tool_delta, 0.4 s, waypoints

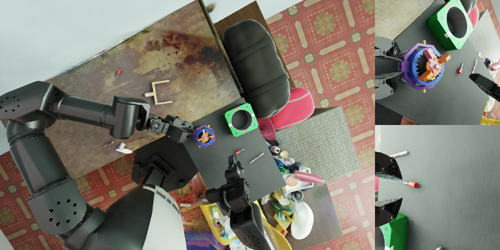R 236 729 -247, 29 93 24, -58 -3 81, 30. L 25 732 -110, 65 71 -27, -39 1 -92, 20. Camera 819, 0 99 -11, 100 0 0

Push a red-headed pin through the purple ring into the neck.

R503494536509503514499 L500500500500500500480
